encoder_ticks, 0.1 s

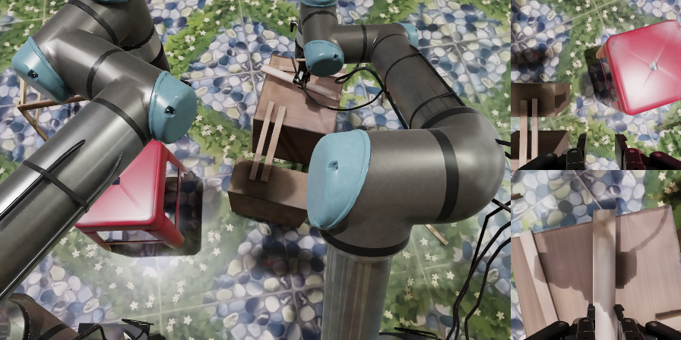R joints 93 -48 75 -116 -90 -62, 723 -135 297, -1 0 -100, -91 42 1, 22. L joints 61 -88 97 -99 -90 -17, 503 178 523, 0 1 -100, 22 98 1, 34. Camera 124 -25 1156, 36 2 -93, 3 -100 -1
3111,1500,2900,723,1024,1341,22,2738,1050,3148,924,1025,1858,34

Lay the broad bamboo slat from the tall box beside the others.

3122,1463,2962,693,1024,1501,0,2738,1050,3148,924,1025,1858,34
